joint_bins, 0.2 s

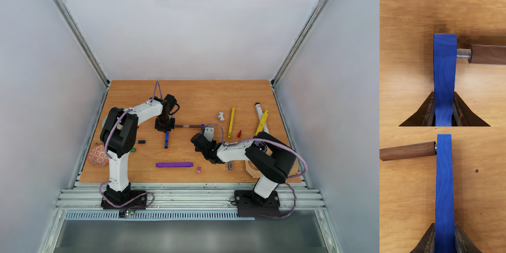R joints 52 101 40 6 30 46, 294 -69 24, 70 8 -71, -3 -99 -14, 14. L joints -26 120 86 -55 1 -25, 352 130 27, 0 -2 -100, -1 -100 2, 14. Camera -107 4 858, 51 0 -86, 0 -100 0

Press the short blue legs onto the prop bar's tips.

128 128 128 128 128 128 0 131 127 127 127 128 130 0
